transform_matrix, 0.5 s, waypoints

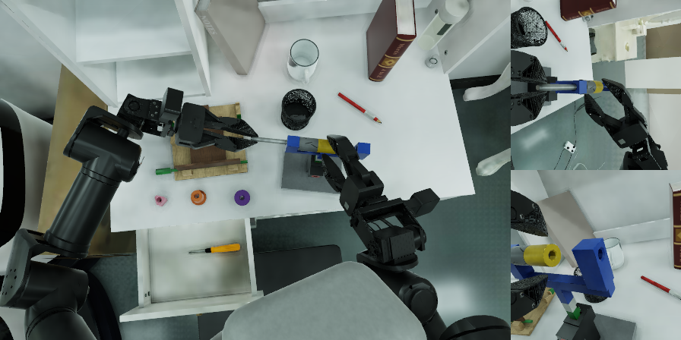R 393 -137 232, 83 25 -49, -53 11 -84, 52. L 430 24 230, -20 -92 -34, -98 21 0, 9. Camera 201 41 1003, 20 -2 -98, -10 -99 0
right matrix: 0.156 -0.528 0.835 0.393 -0.961 0.114 0.251 -0.137 -0.227 -0.842 -0.490 0.232; gripper: 0.052
left matrix: -0.071 -0.978 -0.198 0.430 -0.330 0.211 -0.920 0.024 0.941 0.000 -0.337 0.230; gripper: 0.009

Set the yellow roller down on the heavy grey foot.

right matrix: 0.156 -0.527 0.836 0.393 -0.961 0.113 0.251 -0.137 -0.227 -0.843 -0.489 0.232; gripper: 0.000
left matrix: -0.071 -0.978 -0.199 0.430 -0.330 0.211 -0.920 0.023 0.941 0.000 -0.338 0.230; gripper: 0.000
